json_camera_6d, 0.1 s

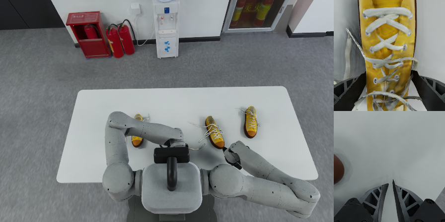R 391 308 1220, 16 40 90, 54 73 -42, 13. L 58 274 1263, 3 49 87, -99 16 -6, 72. Camera 1268, -2 -49 -87
{"right": {"position": [0.391, 0.308, 1.220], "rotation": [0.828, -0.552, 0.094, 0.536, 0.732, -0.421], "gripper": 0.013}, "left": {"position": [0.058, 0.274, 1.263], "rotation": [0.167, 0.860, -0.483, -0.986, 0.158, -0.059], "gripper": 0.072}}

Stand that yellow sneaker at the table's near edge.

{"right": {"position": [0.390, 0.301, 1.210], "rotation": [0.827, -0.554, 0.095, 0.538, 0.732, -0.419], "gripper": 0.030}, "left": {"position": [0.058, 0.261, 1.239], "rotation": [0.166, 0.860, -0.483, -0.986, 0.157, -0.059], "gripper": 0.082}}
